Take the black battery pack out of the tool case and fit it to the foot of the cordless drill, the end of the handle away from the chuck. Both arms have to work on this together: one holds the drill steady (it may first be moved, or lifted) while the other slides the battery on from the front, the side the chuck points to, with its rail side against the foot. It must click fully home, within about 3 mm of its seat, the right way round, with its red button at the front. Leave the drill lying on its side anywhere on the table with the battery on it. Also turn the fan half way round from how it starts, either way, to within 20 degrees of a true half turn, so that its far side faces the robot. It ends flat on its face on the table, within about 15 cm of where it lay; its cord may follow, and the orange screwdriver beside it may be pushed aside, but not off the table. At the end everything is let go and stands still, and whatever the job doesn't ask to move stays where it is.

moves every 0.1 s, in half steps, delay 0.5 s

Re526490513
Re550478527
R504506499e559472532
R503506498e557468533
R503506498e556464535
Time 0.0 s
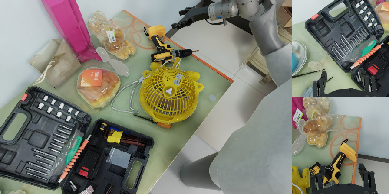C566 R529642399427558536545501589072e620631313 L420643236461560570588502547073e521619167

R502504499e552460536
R503506500e549458535
R503506500e544454536
R504506499e542452536
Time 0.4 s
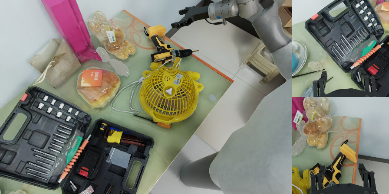C566 R528641399427558536546502589072e628627318 L420643236461560570588502547073e521619167

R503506498e539450536
R503506498e536446538
R504506499e533444538
R504506499e527442537
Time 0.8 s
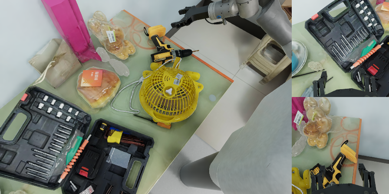C566 R528641399427557536545502589072e638619325 L420643236461560570588502547073e521619167

R503508500e522440537
R503508500e519438536
R504506499e514438537
R504506499e510436535
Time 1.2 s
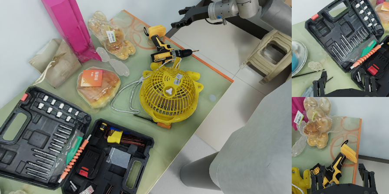C566 R528641399427557536545502589072e645608333 L420643236461560570588502547073e521619167

R503506498e505436535
R503506498e502436534
R504506499e496434534
R503506500e494438531
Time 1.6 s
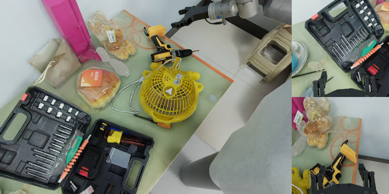C566 R528641399427558536545502589072e650596340 L420643236461560570588502547073e521619167

R503506500
hold
hold
hold
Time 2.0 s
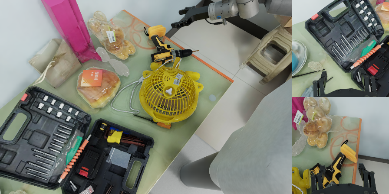C566 R528641399427558536545502589072e651584347 L420643236461560570588502547073e521619167

hold
R493514503495510494500 L513512513502514499500
R484530505487520487500 L528526526502528499500
R471530502486522488500 L534534529502534499495
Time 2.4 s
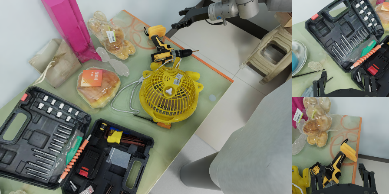C566 R529642399427558536545501589072e649579350 L420643236461560570588502547073e521618167

R467526506487522490500 L534536529502534499495
R468528505486522488494 L532534528502532499494e464468475
R468528505486522488494 L532532531503532498500e459462474
R468528505486522488493 L536540525499534498495
R470532504486524488500 L535538528500534497500
R470532504486524488500 L532532531502534499495e445470492
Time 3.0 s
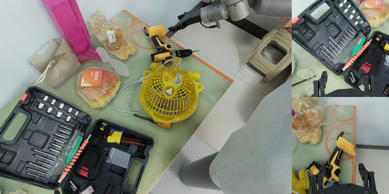C566 R527649400439568541558503582072e644590350 L426648241476559577596502529070e518616165

R468534502486522488500 L531532529502534499500e439464495
R473530504486520488495 L530534522499532498495
R476524502487516490495e439508510 L525528521502526499500
R480518503491514492500e454498513 L518520519502520499500e457476504
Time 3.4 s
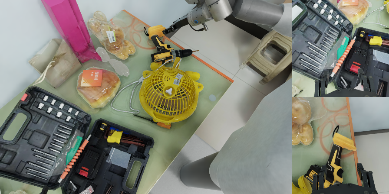C566 R523656401455578542571504570065e630605350 L433655247496557582600501505064e510611162

R489508506498508494500 L509512511500510500500e464464493
R490510500498506497500 L508512504498510501500
R492512499495508497500 L513512507500512500500
R490512497495506497500e480492511 L510510510500510500500e473482504
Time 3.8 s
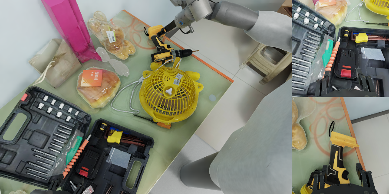C566 R518663402469586540582503557061e615614349 L440661253515556582598500481059e500606162

R491508502498504497500e487486516 L506508508500508500500e472474500
R497506505499504496500 L507510502497508500500
R496506501498506497500 L507508505500508500500
R493508498496506498500 L505506506501508502500
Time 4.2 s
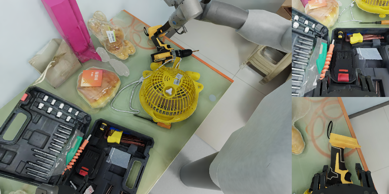C566 R517666403476589539586501551059e608613350 L442663255523555580596500472058e494603163

R493508501496504498500e487488513 L505506506500506500500e478482505
R496504501e495484517 L504504505e476472499
R498498504 L500504497
R498500501
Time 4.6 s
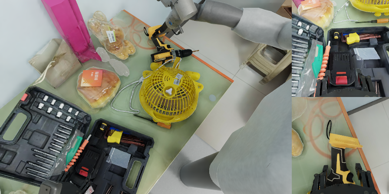C566 R515668403479590538588500548059e605612352 L444665257528555579594500466058e489600164

hold
hold
R495526507502500493500 L501512520
R492546512504500489500 L505524535
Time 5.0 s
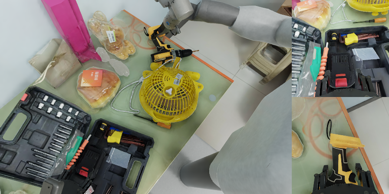C566 R515669403481591536589500545059e603611354 L445666258531555578593500463058e486598165

R489542506501498492500 L506520533
R492530506 L504518527
R495526509 L503522523e488504514
R495526507e491492507 L506522521e489502512
R497516505e493490508 L503514510
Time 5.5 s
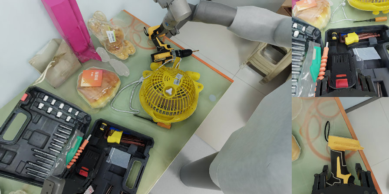C566 R514672405484591538589497545059e601611354 L445668260531555577593500463058e486599166

R499510508 L502510509
R498512507 L502510506
R498512504 L502510506
R497512502 L502510506
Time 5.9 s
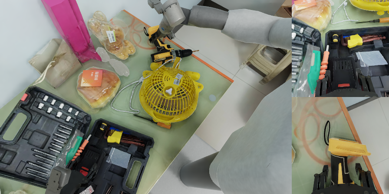C566 R513679406486592538589495546059e597611353 L446672265531555578593500463058e485602169

R497510502 L502508506e491492502
R497510502 L504508505e490490500
R495510504 L501510502
R497506502 L501506502
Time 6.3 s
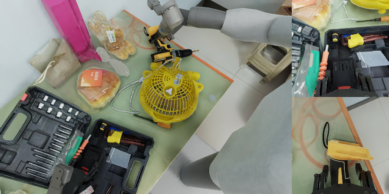C566 R513682407486592538589494546059e596610354 L446674267531555578593500463058e484603171

hold
hold
R499500498502500499460 L501502502502500499460
R499500498502500499460 L501502502502500499460
